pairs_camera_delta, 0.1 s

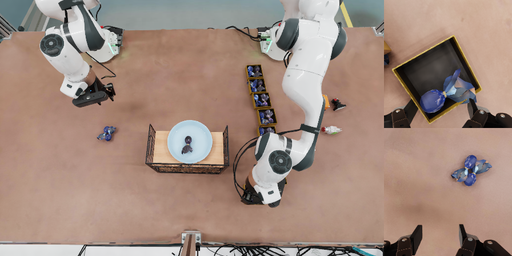R -400 -127 890, 2 35 94, -95 31 -9, 57. L 244 284 868, -5 54 84, -49 72 -49, 75. Camera 934, -2 -35 -94

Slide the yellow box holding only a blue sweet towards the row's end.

R: position x=+0 y=+0 z=+0 grip=-1 | L: position x=+9 y=+13 z=-5 rotation rx=-0.4 ry=+0.0 rz=-0.4 grip=-1
